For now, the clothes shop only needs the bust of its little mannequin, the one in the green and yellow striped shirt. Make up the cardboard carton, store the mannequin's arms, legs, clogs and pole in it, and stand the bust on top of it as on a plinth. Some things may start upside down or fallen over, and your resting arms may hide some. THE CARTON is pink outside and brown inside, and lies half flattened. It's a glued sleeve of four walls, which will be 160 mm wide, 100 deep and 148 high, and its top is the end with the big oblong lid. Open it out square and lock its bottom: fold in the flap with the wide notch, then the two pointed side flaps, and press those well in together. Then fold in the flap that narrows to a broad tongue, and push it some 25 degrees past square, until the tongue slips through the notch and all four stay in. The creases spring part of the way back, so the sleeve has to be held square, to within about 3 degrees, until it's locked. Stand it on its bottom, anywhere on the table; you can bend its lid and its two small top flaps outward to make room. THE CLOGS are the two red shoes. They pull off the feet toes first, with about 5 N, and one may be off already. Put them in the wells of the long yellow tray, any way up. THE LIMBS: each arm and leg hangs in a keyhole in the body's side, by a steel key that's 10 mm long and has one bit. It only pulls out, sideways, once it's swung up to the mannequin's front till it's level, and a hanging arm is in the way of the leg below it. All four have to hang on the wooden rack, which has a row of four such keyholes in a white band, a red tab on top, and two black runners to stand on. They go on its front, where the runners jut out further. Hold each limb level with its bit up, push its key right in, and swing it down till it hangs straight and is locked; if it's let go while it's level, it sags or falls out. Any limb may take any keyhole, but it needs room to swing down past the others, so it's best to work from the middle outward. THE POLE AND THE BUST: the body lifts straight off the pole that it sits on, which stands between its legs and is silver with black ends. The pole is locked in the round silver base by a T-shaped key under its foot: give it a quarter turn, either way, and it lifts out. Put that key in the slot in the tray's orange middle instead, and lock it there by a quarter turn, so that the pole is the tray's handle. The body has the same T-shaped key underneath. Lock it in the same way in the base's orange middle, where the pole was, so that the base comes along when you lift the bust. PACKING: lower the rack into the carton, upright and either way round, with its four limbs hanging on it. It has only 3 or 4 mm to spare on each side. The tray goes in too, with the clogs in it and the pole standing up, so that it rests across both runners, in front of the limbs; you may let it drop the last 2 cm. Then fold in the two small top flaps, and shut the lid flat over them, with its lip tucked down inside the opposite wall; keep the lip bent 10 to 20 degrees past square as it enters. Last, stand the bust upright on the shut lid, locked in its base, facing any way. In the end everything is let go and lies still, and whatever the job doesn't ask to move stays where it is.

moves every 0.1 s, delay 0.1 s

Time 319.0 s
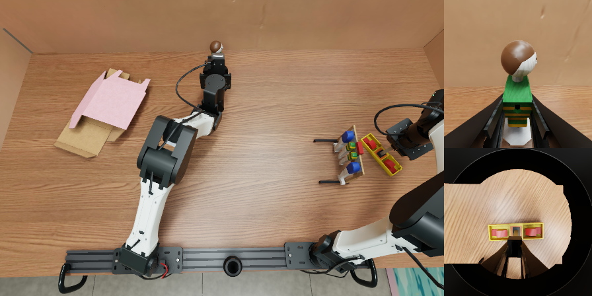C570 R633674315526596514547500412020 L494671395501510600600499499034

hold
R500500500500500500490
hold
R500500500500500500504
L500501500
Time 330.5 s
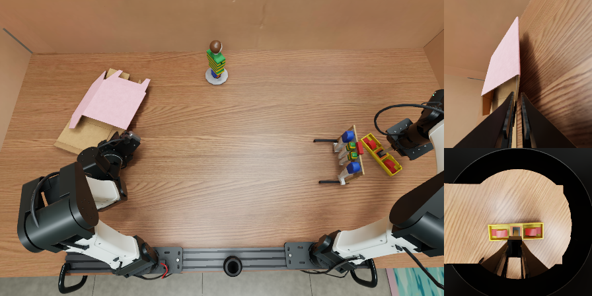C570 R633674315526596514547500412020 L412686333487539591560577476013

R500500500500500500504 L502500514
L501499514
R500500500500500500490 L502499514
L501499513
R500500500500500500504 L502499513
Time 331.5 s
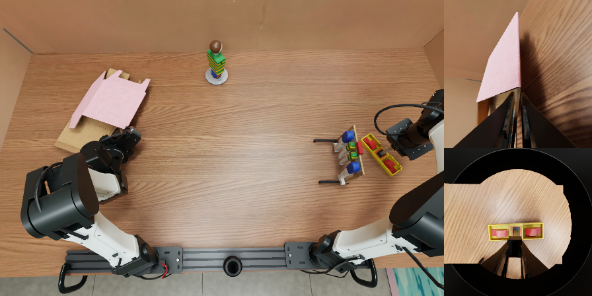C570 R633674315526596514547500412020 L411688337486539591560577476013

R500500500500500500490 L503496507
L502497505
R500500500500500500504 L500499502
hold
R500500500500500500490
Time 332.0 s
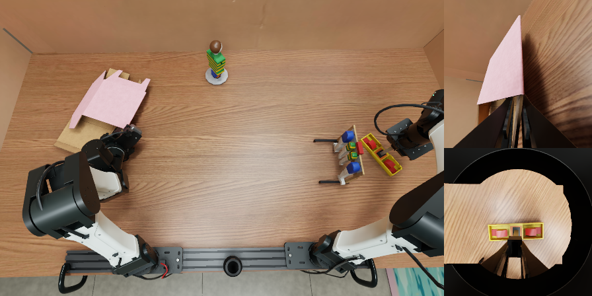C570 R633674315526596514547500412020 L412688338486537592561576478013

hold
R500500500500500500504
L500500500500500500486
R500500500500500500490 L501500500500500500486
hold
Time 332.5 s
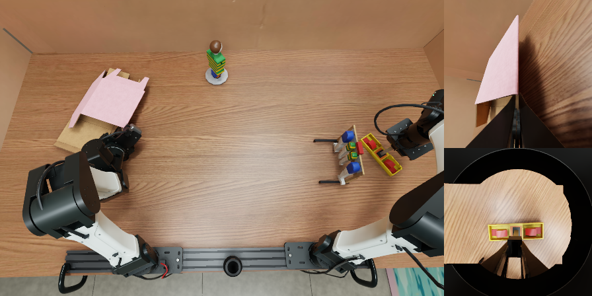C570 R633674315526596514547500412020 L412687339486537592561577479002

R500500500500500500504
hold
R500500500500500500490
hold
R500500500500500500504
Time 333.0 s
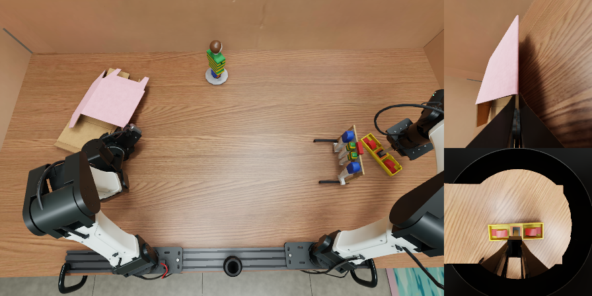C570 R633674315526596514547500412020 L412687339486537592561577479002

hold
R500500500500500500529 L497494500498499492498
R500500500500500500529 L493487500497498485498
R500500500500500500516 L490483501496498480498
L491486499496499478498
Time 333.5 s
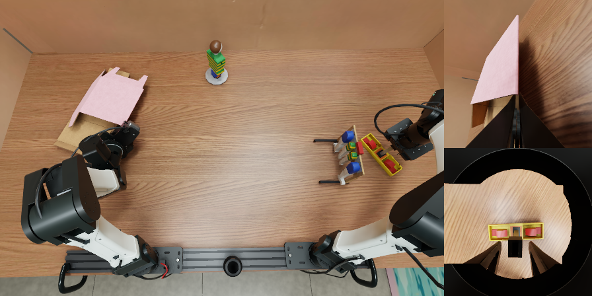C570 R633674315526596514547500412048 L411686340489543589569568475002

L490486499496500477498
L490487499496500477498
R499492500502500499500 L490490499496499477498
R499483499503500497500 L490494499495499476498
R498480499503500497500 L490498498494499476498
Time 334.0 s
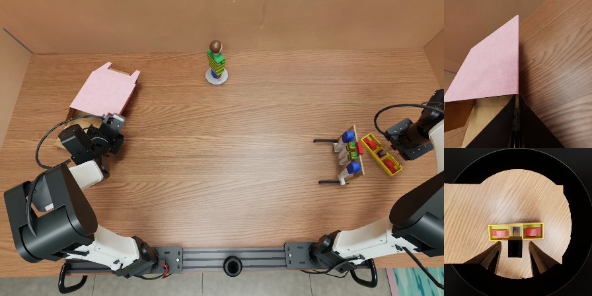C570 R633674315526596514547500412048 L408683341503553585585543470002

R498476498504500497500 L491502498493499475498
R494470500505497498500 L490503498493499475498
R489467502506495500500 L490503499493499475498
R487473502507490501500 L491503498493499475498
R485481502508485501500 L491503498493499475498
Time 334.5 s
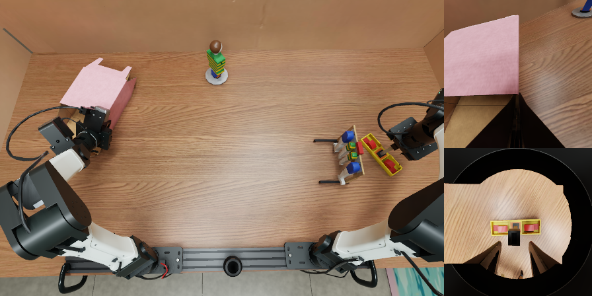C570 R631668314525596516549502413048 L404682342519558579594513468002

R484485502508482502500 L506503490495504482498
R483488501507481502500 L522502481497508489498
R483490502507481502500 L535502474499512494498
R487493500506486501500 L530501476500511497498
R487492500506486501500 L534501475501513499498
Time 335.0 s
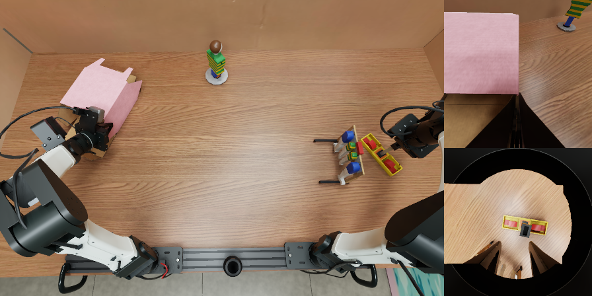C570 R627663316519594528566509425048 L409683337533558575592497462002

R486491500506486501500 L539500474501515499498
R484490500507484501500 L546500470502517499498
R486492499506487501500 L537500476502514499498
R485492500506486501489 L537500476503515499498
R483492501507485502489 L540500474503516498498
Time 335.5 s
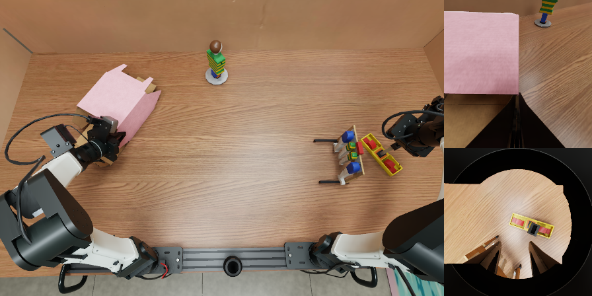C570 R623660318513592536576514437043 L421683330543558569586497449003

R481491501508483502495 L545500471503518498498
R476490501508481502500 L547500470504519497498
R472490501508479502500 L547500469505520497498
R473492501507481502500 L541499473505518497498
R469493500507480503500 L541499473505518496498
